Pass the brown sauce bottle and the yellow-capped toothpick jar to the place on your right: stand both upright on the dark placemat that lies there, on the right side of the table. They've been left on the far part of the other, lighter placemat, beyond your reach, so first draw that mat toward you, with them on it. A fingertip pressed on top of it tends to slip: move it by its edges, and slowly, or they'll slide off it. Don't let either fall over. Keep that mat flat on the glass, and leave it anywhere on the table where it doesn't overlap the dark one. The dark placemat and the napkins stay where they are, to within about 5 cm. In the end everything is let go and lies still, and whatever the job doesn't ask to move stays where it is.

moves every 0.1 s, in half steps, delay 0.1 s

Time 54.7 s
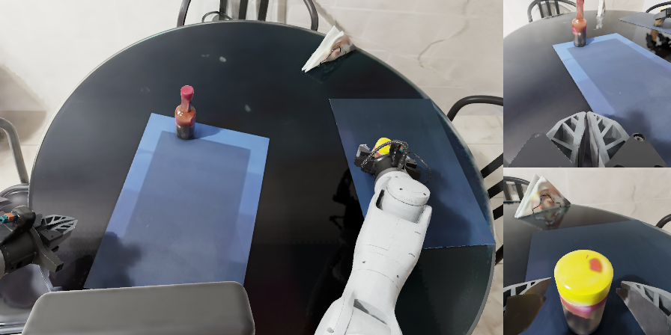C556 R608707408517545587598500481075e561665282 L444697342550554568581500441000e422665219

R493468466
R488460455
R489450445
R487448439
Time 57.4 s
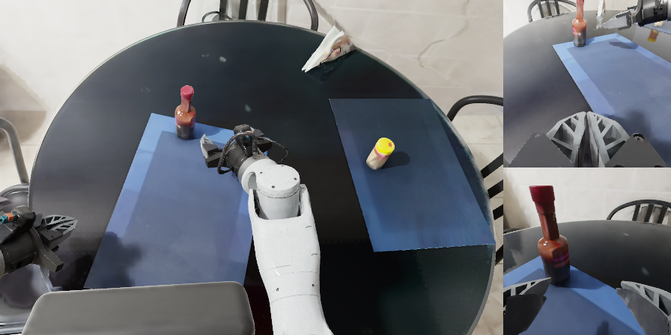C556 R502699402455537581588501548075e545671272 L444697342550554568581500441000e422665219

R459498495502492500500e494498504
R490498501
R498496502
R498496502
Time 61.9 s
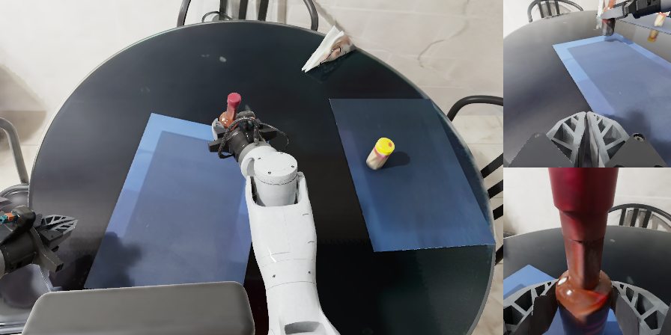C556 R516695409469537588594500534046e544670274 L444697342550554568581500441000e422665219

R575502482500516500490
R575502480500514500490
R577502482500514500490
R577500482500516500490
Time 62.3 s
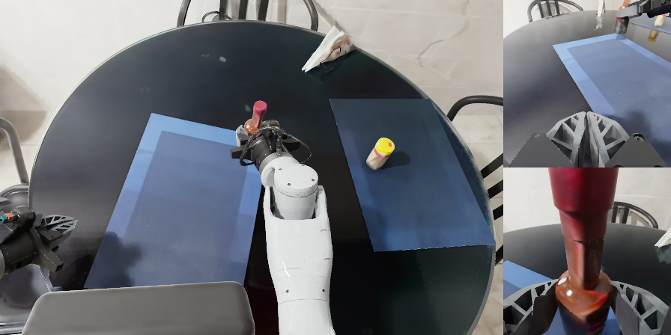C556 R530695406478536590597500524046e547671269 L444697342550554568581500441000e422665219

R577500482500516500490
R575500480500514500490
R577502480500516500490
R577502482500516500490
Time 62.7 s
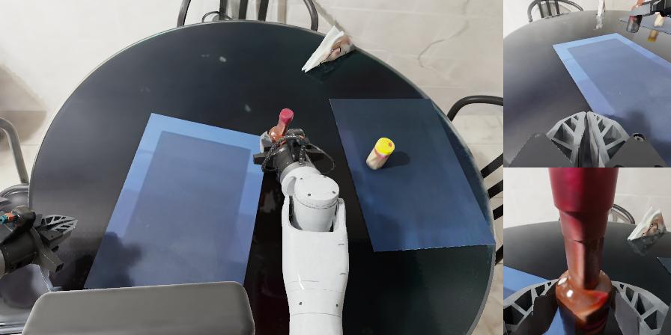C556 R544695402487536592599500514046e549672264 L444697342550554568581500441000e422665219

R575502480500514500490
R577500480500514500490
R577500480500516500490
R577500482500516500490
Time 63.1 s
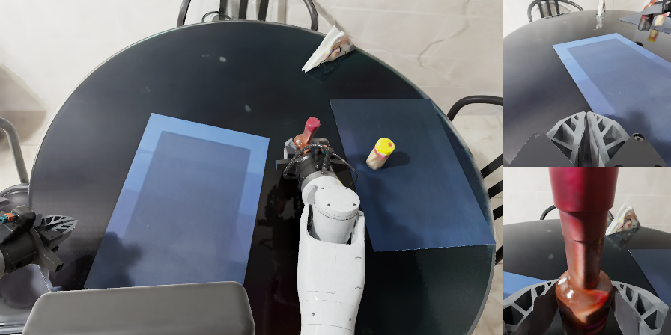C556 R558695398496536593600500504046e550673260 L444697342550554568581500441000e422665219

R577502482500514500490
R579502480500516498490
R577500480500516498490
R575498480500514500490
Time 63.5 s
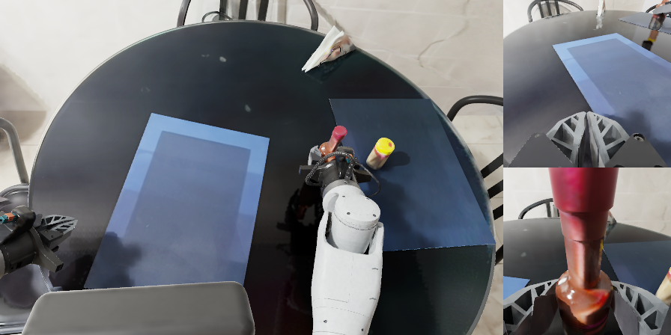C556 R573695395505537593600500495046e552673258 L444697342550554568581500441000e422665219

R577500482500514500490
R577500480500516500490
R577500480500516500490
R577500480500514500490
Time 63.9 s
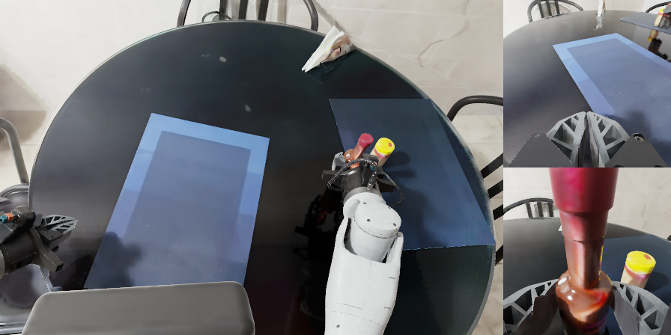C556 R587695391514537592599500485046e554672256 L444697342550554568581500441000e422665219

R577502480500514498490
R577502480500516498490
R569504480500514500490
R563506483502512500490
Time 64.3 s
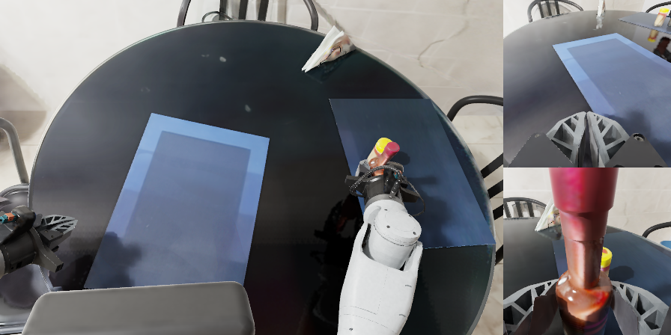C556 R601696387523537590597500476046e556672256 L444697342550554568581500441000e422665219

R553510486502508500490
R547514488
R537522491
R531528491
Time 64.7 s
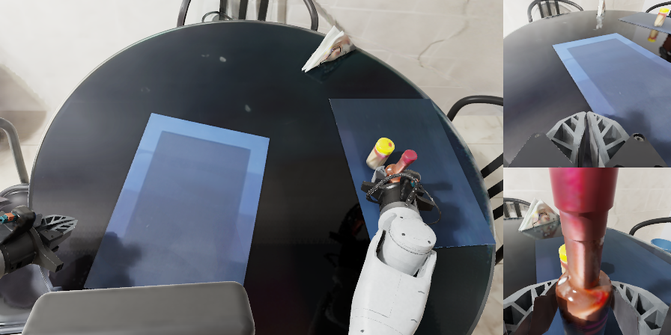C556 R610698385526536590596500473046e558672256 L444697342550554568581500441000e422665219

R517528493
R510524495
R504514498500500500530
R504508498498500500530
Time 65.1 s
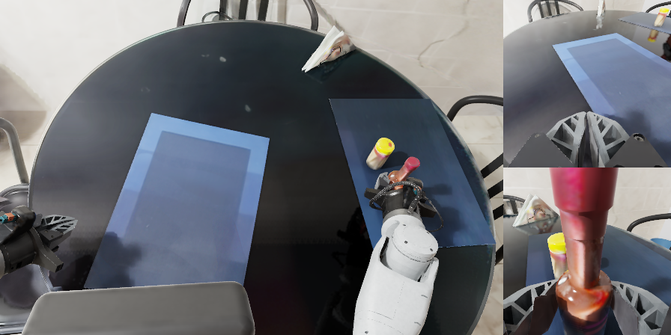C556 R611702385526535590596500473053e559672256 L444697342550554568581500441000e422665219

R502504498498500500522
R502502500498500500505
hold
hold
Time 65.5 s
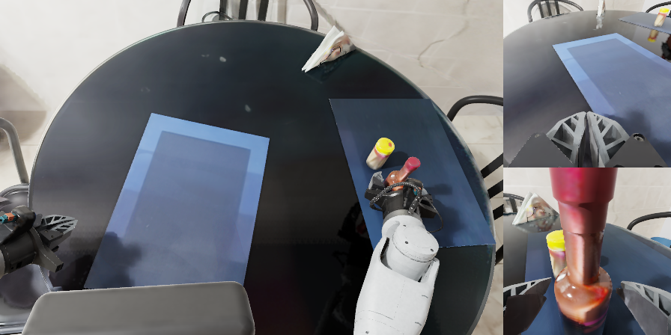C556 R612703384526536590596500473075e559672256 L444697342550554568581500441000e422665219

hold
R499492492500500500505
R497484484500500500505
R493470468
R490464457
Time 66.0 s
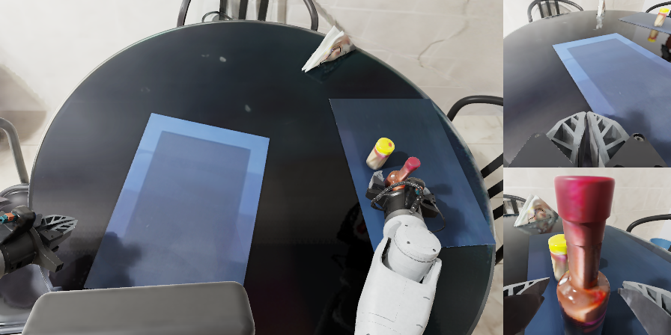C556 R611699382525536590596500473078e559672253 L444697342550554568581500441000e422665219

R490456453
R488456451
R490456457
R493460462
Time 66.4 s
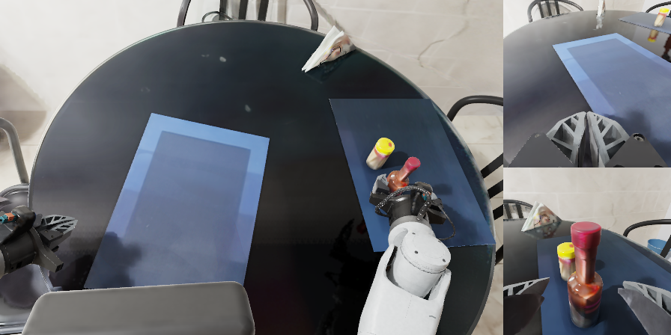C556 R608690373525536590596500473078e556672246 L444697342550554568581500441000e422665219

R496476478
R499494490
R502504496
R502504496
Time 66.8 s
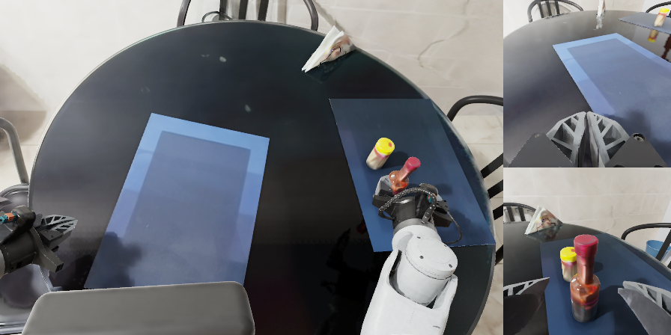C556 R608687371525536590596499473078e556671243 L444697342550554568581500441000e422665219

R502502496
R502502496
hold
hold
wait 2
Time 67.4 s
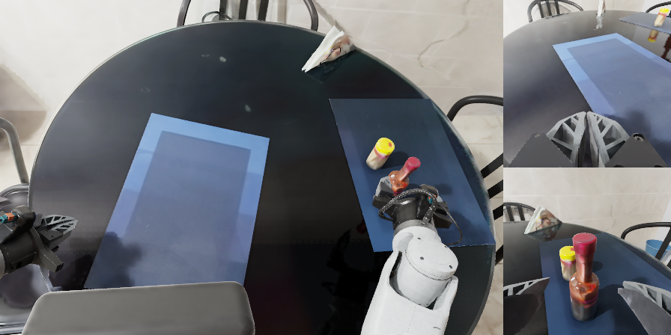C556 R608687370526536590596500473078e556671243 L444697342550554568581500441000e422665219

hold
hold
hold
hold
